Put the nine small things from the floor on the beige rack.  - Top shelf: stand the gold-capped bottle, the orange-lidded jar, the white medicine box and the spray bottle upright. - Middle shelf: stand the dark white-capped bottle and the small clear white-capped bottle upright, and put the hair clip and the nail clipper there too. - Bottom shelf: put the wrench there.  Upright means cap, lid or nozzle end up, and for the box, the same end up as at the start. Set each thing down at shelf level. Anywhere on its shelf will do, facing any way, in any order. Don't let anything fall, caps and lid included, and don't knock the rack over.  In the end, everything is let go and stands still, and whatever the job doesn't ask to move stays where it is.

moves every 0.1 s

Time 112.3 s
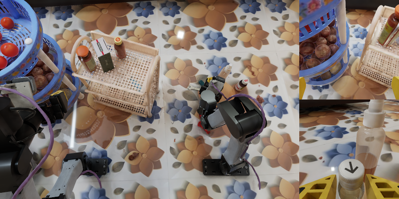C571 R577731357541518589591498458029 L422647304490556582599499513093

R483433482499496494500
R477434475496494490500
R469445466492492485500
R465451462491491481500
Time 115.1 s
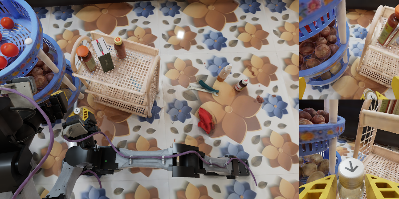C571 R435685305472503596595486528029 L422647304489556582599499513093

R499498528499505503500
R501500518499504501500
R500503506
R498505499
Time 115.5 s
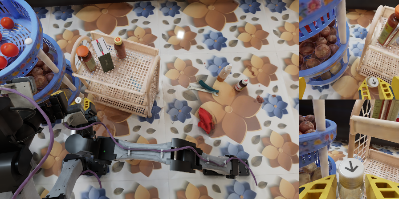C571 R436684312477502597597489523029 L422647304489556582599499513093

R498507497
R498506497
R498506497
R498506497
R498505497
R499505497
R499505497
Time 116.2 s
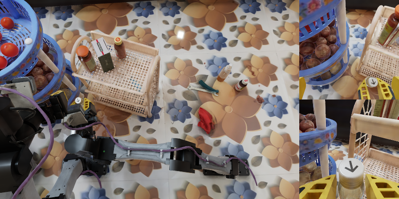C571 R435684312477503597597489523029 L422647304489556582599499513093

R499504497
R499504497
R499504497
R499503497
R499503497
R499503497
R499503497
R499503497
R499503497
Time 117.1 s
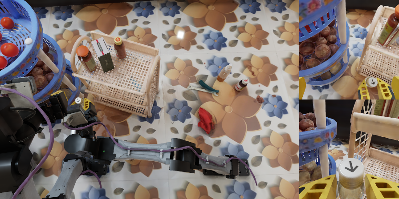C571 R435685312477503597597488523029 L422647304489556582599499513093

R499503498
hold
hold
hold
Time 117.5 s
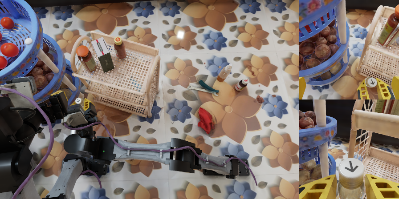C571 R435685312477504597597488523029 L422647304489556582599499513093

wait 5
R503500506
R505500512500502500500
R509500522500504500500
R513500531500506500500
R518500539500508500500
R519500542500508500500
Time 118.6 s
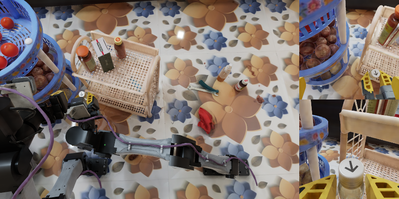C571 R438685320482504598598488518029 L422647304489556582599499513093

R517500535500507500500
R514500527500505500500
R510500518500504500500
R507500513
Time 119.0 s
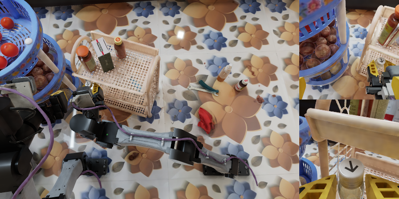C571 R442685328488504599599488512029 L422647304489556582599499513093

R505500509
R504500507
R503500506
R503500505
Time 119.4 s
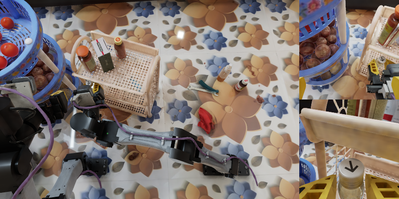C571 R443685329489504599599488512029 L422647304489556582599499513093

R503500504
R502500503
R502500503
R502500503
R502500503
R502500503
R502500503
R502500503
R502500502
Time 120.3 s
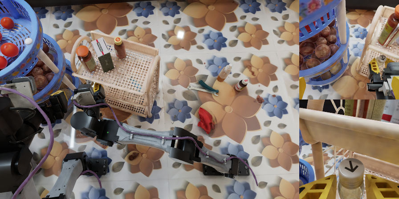C571 R443685330490504599599488511029 L422647304489556582599499513093

hold
hold
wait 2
R501503499
R501506499
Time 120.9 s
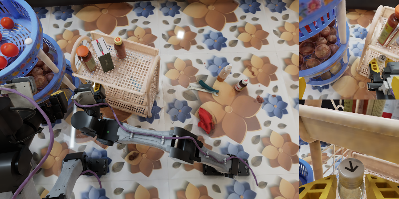C571 R444687331490504599599487511029 L422647304489556582599499513093

R501506500500500501500
R501503500501500503500
R501501501501500504500
R501501501501500504500
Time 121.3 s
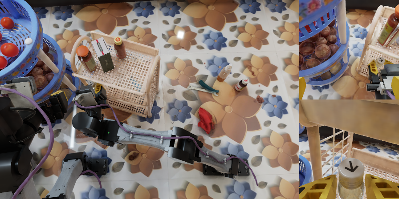C571 R444690331490505599598485511029 L422647304489556582599499513093

R501500501501501504500
R501501502501501504500
R501503502501500504500
R501505502501500503500
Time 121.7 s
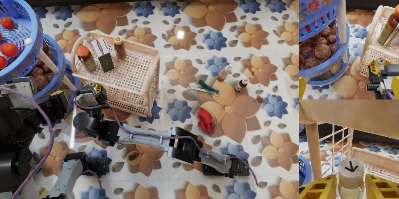C571 R444691331490504599598486510029 L422647304489556582599499513093

R501506502
R501503502501501503500
R500504502501501503500
R500505502
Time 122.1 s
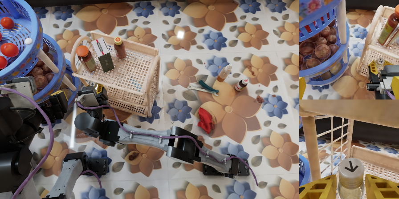C571 R445692331490504599599487510029 L422647304489556582599499513093

R500508502
R500511502
R500512502
R500513502
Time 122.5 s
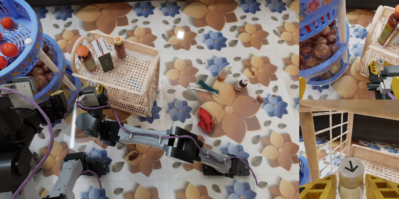C571 R445693331490504599599488510029 L422647304489556582599499513093

R500513502
R499514502
R499514503
R499514502
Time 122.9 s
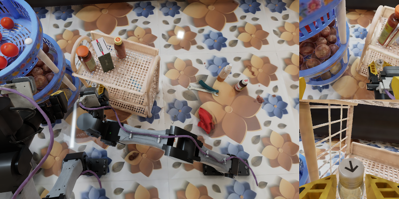C571 R445696332491504599599488510029 L422647304489556582599499513093

R499514502
R499514502
R499514502
R500500500
